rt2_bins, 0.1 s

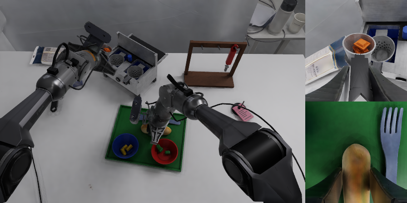R 381 -16 20, 5 25 -97, 99 -17 0, 32. L 569 159 169, 76 -5 -65, -38 -85 -37, 19. Camera 39 -18 722, 54 0 -84, 0 -100 0

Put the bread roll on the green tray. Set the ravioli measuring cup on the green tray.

0 128 128 128 128 128 128 205 128 128 128 128 128 128 255
